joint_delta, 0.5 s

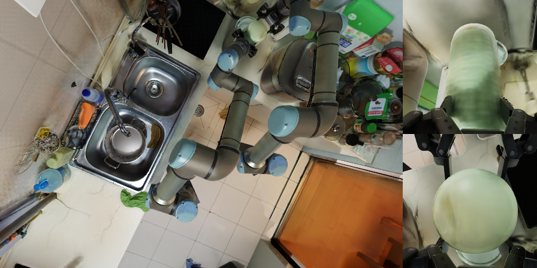R joints 62 -58 62 -86 -84 42, 675 -435 431, -6 16 -98, 94 34 0, 70. L joints 43 -49 73 -162 -108 16, 646 -355 429, 26 -72 -64, 94 34 0, 68. Camera 478 213 1555, -14 -15 -98, -39 -90 19

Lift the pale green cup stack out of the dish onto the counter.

R512458563481503510498 L503458572467499502499
